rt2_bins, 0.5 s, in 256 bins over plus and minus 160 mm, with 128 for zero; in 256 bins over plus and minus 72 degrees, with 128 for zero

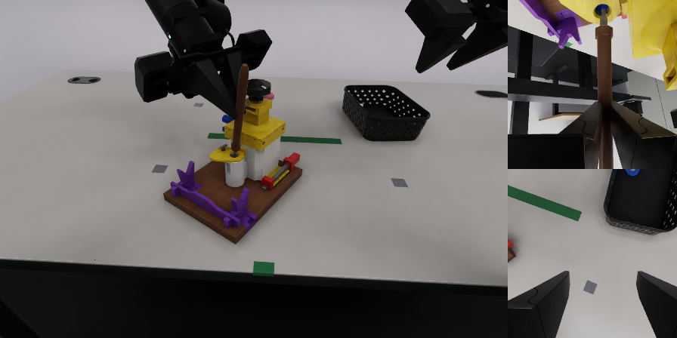R 301 -254 194, 41 14 -90, 33 -94 0, 56. L 220 30 152, -58 -55 -60, 65 -76 7, 11. Camera -110 -2 301, 80 2 -60, 4 -100 2

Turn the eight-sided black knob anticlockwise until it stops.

0 128 128 128 128 128 128 75 130 129 122 128 128 128 255
